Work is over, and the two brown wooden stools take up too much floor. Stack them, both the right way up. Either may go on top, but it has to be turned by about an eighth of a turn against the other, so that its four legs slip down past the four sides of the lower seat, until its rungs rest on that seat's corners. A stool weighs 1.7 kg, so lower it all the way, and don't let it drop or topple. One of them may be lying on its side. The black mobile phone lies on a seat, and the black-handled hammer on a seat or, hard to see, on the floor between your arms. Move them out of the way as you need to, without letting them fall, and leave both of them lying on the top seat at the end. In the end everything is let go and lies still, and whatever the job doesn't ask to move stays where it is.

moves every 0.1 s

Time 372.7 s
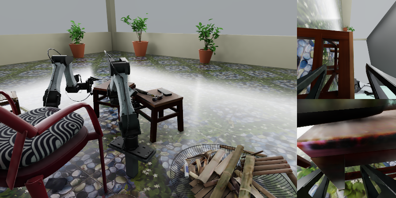C522 R485625528586533540542500409070 L401613594599502514502400500093

R492496502498497499528
R491497504498496500523
R488498508500495503510
R487499511502495504500
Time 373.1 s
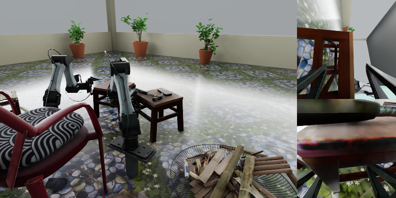C522 R487624526588530538541493409095 L401613594599502514502400500093

R488499511503496505500
R490499510503497505500
R491499508503497505500
R493499506503498504500
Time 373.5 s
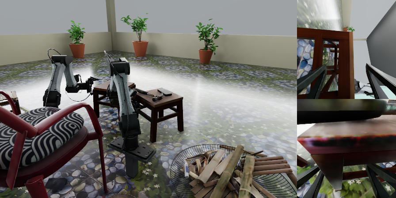C522 R485625527586532540544495410095 L401613594599502514502400500093

R495498505502499503500
R498497503
R499496502
R500497501
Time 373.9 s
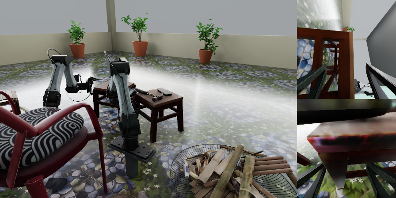C522 R484625528585533541545497411095 L401613594599502514502400500093

R500497500
R500497500
R501497500
R501498499
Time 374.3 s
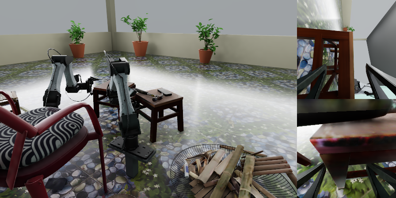C522 R484624529585533541545497411095 L401613594599502514502400500093

R501498499
R501498499
R501498500
R501498500
R500498500
R500498500
hold
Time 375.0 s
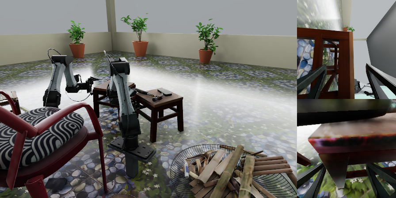C522 R484624528585533541544497410095 L401613594599502514502400500093

hold
hold
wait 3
R498499495500501499481 L500500500502499500469
R497499490499502499481 L499501501503498501469
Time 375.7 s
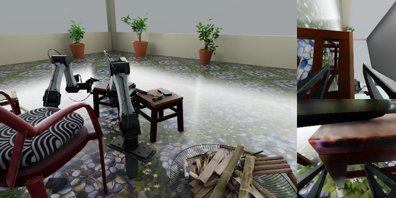C522 R484624528585533541544497410082 L401613594599502514502400500071

R491496486499502499490 L499498500507496503484
R486493483 L498496500511494505500
R483491480499502498500 L497488499517492507500
R482490478499502497500 L496477500524490509500
